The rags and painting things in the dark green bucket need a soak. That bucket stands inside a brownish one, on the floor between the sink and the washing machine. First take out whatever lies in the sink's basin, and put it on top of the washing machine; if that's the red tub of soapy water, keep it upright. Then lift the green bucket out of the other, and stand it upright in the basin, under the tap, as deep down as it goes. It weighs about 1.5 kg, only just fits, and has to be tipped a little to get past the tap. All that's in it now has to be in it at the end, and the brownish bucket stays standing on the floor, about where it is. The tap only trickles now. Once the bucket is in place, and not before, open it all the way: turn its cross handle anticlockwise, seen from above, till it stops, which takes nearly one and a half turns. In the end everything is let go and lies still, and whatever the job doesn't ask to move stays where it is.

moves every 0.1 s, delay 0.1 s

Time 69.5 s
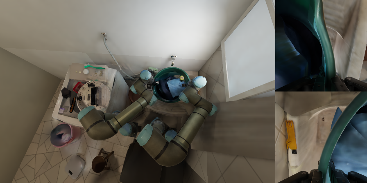C568 R585731342512595530401508513013 L507735353522596516403519517007

R503515507498500500490 L501515506498500500493
R503514507 L502515506498501500493
R503510505 L501510505
R503509506498500500490 L501510506498501500493
R503510508 L501510507498500500493
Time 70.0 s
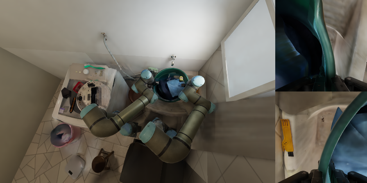C568 R585737344511596528401508513013 L507741355521597513403519517007

R503512510497501500490 L502513509497500501493
R504512509498501499490 L502512510
R504512510497501500490 L502513510497500500493
R503508507 L502509507
R503509507 L502509506
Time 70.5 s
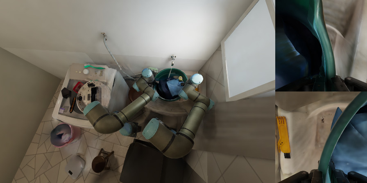C568 R586743348510597523401507513013 L508747359521597509403519516007

R503510506499500499490 L501510505499500500493
R503515507498500499490 L501515507498500501493
R503515507497500500490 L501515507
R503513507 L502514508498500500493
R502509506 L501509506
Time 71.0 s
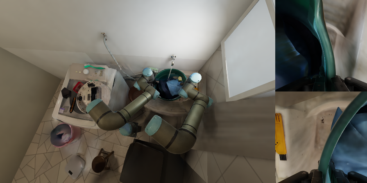C568 R587750351509597520401507513013 L508753361520598507403518515007

R502509504 L501511504
R502512504499500499490 L501512503499501500493
R502515505 L501515504
R502514504 L500514504
R502512503 L501512503
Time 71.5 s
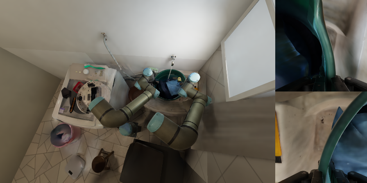C568 R587755352510598519401508512013 L509759362520598505403519515008

R502509503499501500490 L501509503499500500493
R502508503 L501508502
R502507503 L501508502
R502508502 L501509502
R502508502 L500508502
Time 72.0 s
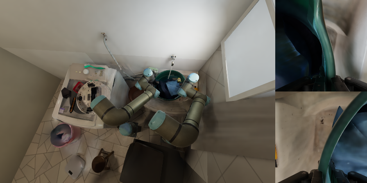C568 R587760353510598518401507513013 L509763363519598503403519515008

R501506503 L500507503
R501505503 L500506503
R501505503 L500506503
R501503503 L500503503
R500500500 L500500500
